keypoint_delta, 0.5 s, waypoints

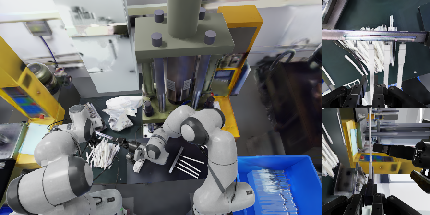R -318 1136 481, -93 2 36, -2 -100 1, 16. L -439 1123 442, -4 99 -14, 94 -1 -34, 17. Camera 1327, -2 85 53, 100 2 0

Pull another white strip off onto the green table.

R500500500500484501501516500 L501515498481500506514500495
